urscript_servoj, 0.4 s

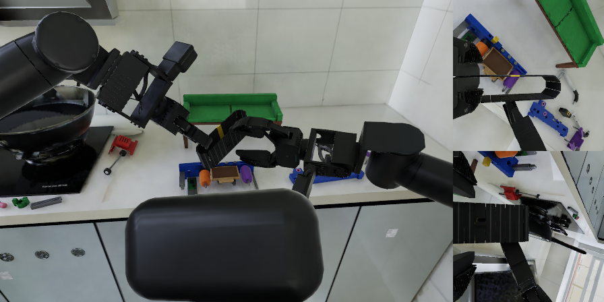R joints -86 -68 80 -112 21 -20 2, 510 -42 205, 44 89 -11, -23 23 94, 71. L joints -121 41 -85 -94 130 67 24, 501 33 216, 45 -49 -75, -75 -67 -2, 2. Camera -67 20 562, 83 -7 -55, -8 -100 0
servoj([-1.4941, -1.1858, 1.3959, -1.9598, 0.3743, -0.3556, 0.0283]) # right
rq_move(35) # right
servoj([-2.1068, 0.7092, -1.4754, -1.6395, 2.2754, 1.1733, 0.4202]) # left
rq_move(248) # left

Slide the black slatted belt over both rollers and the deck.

servoj([-1.4928, -1.1624, 1.3990, -1.9536, 0.3753, -0.3381, 0.0384]) # right
rq_move(255) # left
